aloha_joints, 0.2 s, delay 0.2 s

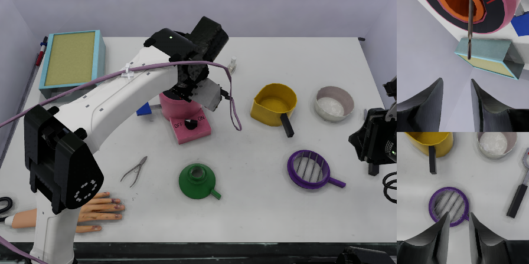R joints -9 47 50 -41 -12 -9, 249 -317 221, 82 8 -57, 10 -100 0, 21. L joints -40 123 119 -62 -31 86, 453 90 196, 59 18 -79, -74 52 -44, 32. Camera -35 16 727, 51 -1 -86, -1 -100 1
[-0.697, 2.153, 2.076, -1.090, -0.533, 1.494, 0.34, -0.156, 0.819, 0.876, -0.707, -0.206, -0.148, 0.22]

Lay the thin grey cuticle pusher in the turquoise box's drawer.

[-0.696, 2.152, 2.066, -1.109, -0.542, 1.516, 0.33, -0.156, 0.819, 0.876, -0.707, -0.206, -0.148, 0.24]
